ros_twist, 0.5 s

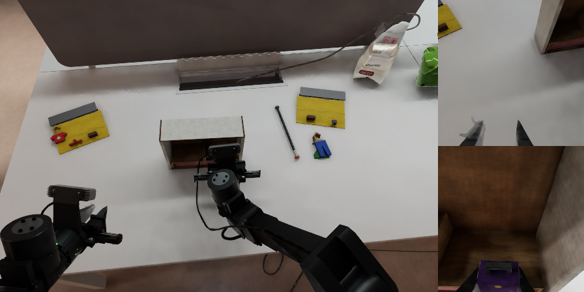R 531 -37 57, 93 -1 -38, -1 -100 0, 27. L 363 247 171, 77 -17 -62, -21 -98 0, 25. Camera 164 0 748, 51 -3 -86, -6 -100 0

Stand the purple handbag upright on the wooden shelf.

right_twist: {linear: {x: 0.024, y: 0.001, z: -0.004}, angular: {x: 0.00, y: 0.01, z: -0.01}}
right_gripper: {position: 0.016}
left_twist: {linear: {x: 0.000, y: 0.000, z: 0.000}, angular: {x: 0.00, y: 0.00, z: 0.00}}
left_gripper: {position: 0.026}
